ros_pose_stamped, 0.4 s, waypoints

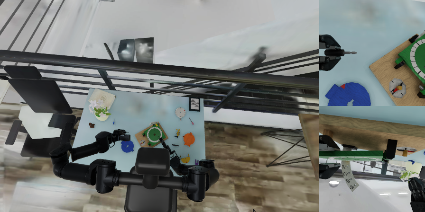R 290 -47 81, 82 57 -9, -2 20 98, 24. L 320 289 116, 42 -22 -88, -90 -4 -43, 14. Camera 72 -22 1427, 37 1 -93, 8 -100 2
right_pose: {position: {x: 0.2899, y: -0.0470, z: 0.0810}, orientation: {x: 0.284, y: 0.683, z: 0.566, w: 0.365}}
right_gripper: {position: 0.0239}
left_pose: {position: {x: 0.3201, y: 0.2886, z: 0.1165}, orientation: {x: -0.681, y: 0.690, z: -0.232, w: 0.077}}
left_gripper: {position: 0.0137}

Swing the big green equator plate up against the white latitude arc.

right_pose: {position: {x: 0.2866, y: -0.0441, z: 0.0900}, orientation: {x: 0.243, y: 0.670, z: 0.576, w: 0.401}}
right_gripper: {position: 0.0236}
left_pose: {position: {x: 0.4007, y: 0.2024, z: 0.1260}, orientation: {x: -0.544, y: 0.781, z: -0.292, w: 0.093}}
left_gripper: {position: 0.0000}
